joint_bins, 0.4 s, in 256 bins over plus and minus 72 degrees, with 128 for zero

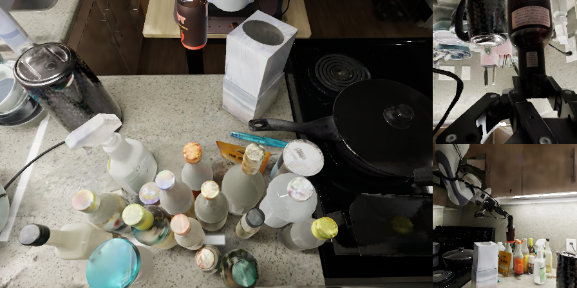R joints 61 -15 -44 -124 -72 99 114, 551 -93 415, 28 -81 -51, 95 32 2, 33. Camera 936 -54 592, -45 0 -90, 0 100 0

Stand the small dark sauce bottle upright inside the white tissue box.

131 121 141 120 128 127 126 0
